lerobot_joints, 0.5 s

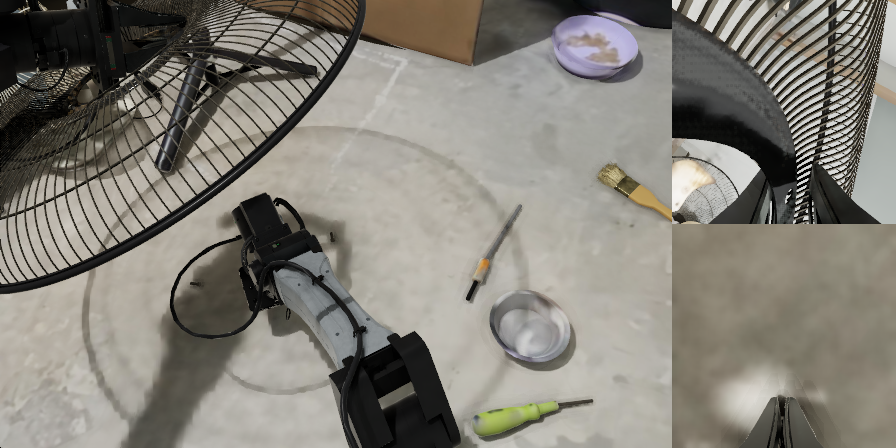R joints 46 143 121 -44 3 8, 411 95 14, 32 24 -92, 59 -80 -1, 5. L joints 2 100 115 -35 47 -101, 465 200 437, 66 -71 -23, 46 14 88, 20. Camera -26 -137 879, 55 17 -82, 29 -96 0
{"right_j1.pos": 45.6, "right_j2.pos": 143.2, "right_j3.pos": 121.0, "right_j4.pos": -44.4, "right_j5.pos": 3.2, "right_j6.pos": 8.4, "right_grip.pos": 5, "left_j1.pos": 1.9, "left_j2.pos": 99.8, "left_j3.pos": 115.4, "left_j4.pos": -35.5, "left_j5.pos": 47.0, "left_j6.pos": -101.1, "left_grip.pos": 20}

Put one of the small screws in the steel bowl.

{"right_j1.pos": 41.0, "right_j2.pos": 122.6, "right_j3.pos": 108.3, "right_j4.pos": -53.9, "right_j5.pos": 3.7, "right_j6.pos": 9.8, "right_grip.pos": 1, "left_j1.pos": 1.9, "left_j2.pos": 99.8, "left_j3.pos": 115.4, "left_j4.pos": -35.5, "left_j5.pos": 47.0, "left_j6.pos": -101.1, "left_grip.pos": 0}
